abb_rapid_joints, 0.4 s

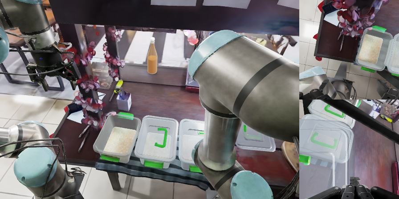R joints 36 -102 123 -93 -61 16, 390 -423 297, 24 50 -83, 92 16 36, 2. L joints 42 -134 112 -68 -90 -239, 210 299 463, 0 -1 -100, 20 -98 1, 88. Camera -252 -71 899, 72 10 -69, 13 -99 0
T_ROB_R: MoveAbsJ [35.9,-101.8,122.9,-93.3,-60.9,16.1], vmax, fine, tool0;
T_ROB_R: g_MoveTo 2.1;
T_ROB_L: MoveAbsJ [42.0,-134.5,111.9,-67.5,-90.0,-239.3], vmax, fine, tool0;
T_ROB_L: g_MoveTo 87.6;

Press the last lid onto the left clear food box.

T_ROB_R: MoveAbsJ [32.2,-99.1,117.4,-61.0,-50.3,-23.2], vmax, fine, tool0;
T_ROB_R: g_MoveTo 0.3;
T_ROB_L: MoveAbsJ [23.6,-133.6,121.4,-88.9,-91.2,-261.8], vmax, fine, tool0;
